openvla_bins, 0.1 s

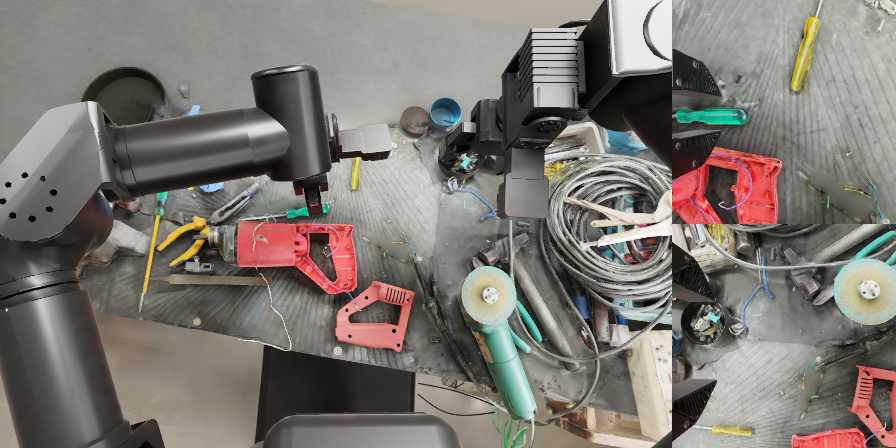R 212 -91 683, 0 20 98, -100 -8 2, 70. L -42 -47 834, 2 32 95, 15 93 -32, 31. Camera 866, 0 -19 -98

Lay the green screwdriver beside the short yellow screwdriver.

128 128 128 128 128 128 174 128 130 129 129 128 128 78
